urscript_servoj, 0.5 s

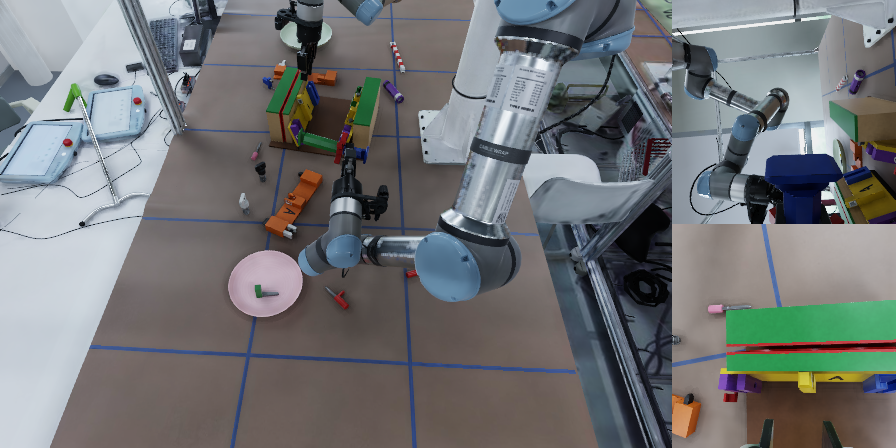R joints 40 -41 95 -95 114 77, 522 -44 222, 12 15 -98, -22 -96 -17, 40. L joints -44 -105 -66 -247 -117 60, 377 328 252, -2 -100 5, 8 -5 -100, 26. Camera 377 1112 1026, 3 -58 -82, -100 -4 0
servoj([0.7020, -0.7157, 1.6614, -1.6568, 1.9884, 1.3418]) # right
rq_move(137) # right
servoj([-0.7663, -1.8388, -1.1482, -4.3105, -2.0446, 1.0521]) # left
rq_move(180) # left

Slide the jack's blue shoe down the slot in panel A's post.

servoj([0.7039, -0.6530, 1.5385, -1.7242, 2.0265, 1.2526]) # right
rq_move(138) # right
rq_move(254) # left
